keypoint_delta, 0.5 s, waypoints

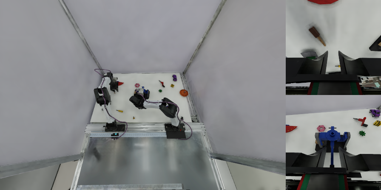R -34 852 481, 16 30 94, 99 0 -16, 45. L -345 905 567, 9 98 17, 100 -9 0, 37. Camera 970, -2 87 49, 100 2 0

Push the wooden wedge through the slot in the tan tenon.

R500500500499501500499501500 L485500505457502531470492501
